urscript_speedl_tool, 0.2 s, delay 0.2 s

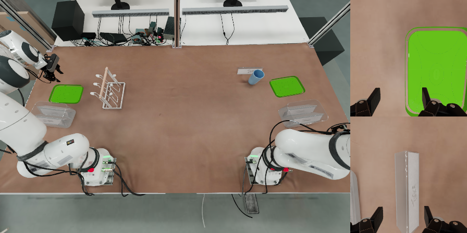R 942 830 155, -1 100 0, 15 0 -99, 69. L -862 831 626, 0 100 -1, -2 -1 -100, 70. Camera 936, -1 94 35, 100 1 0

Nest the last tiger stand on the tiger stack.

speedl(in_tool([0.008, -0.001, 0.136, 0.03, 0.00, 0.02]), a=5) # right
rq_move(1) # right
speedl(in_tool([0.007, 0.011, 0.122, 0.02, -0.02, 0.01]), a=5) # left
rq_move(152) # left
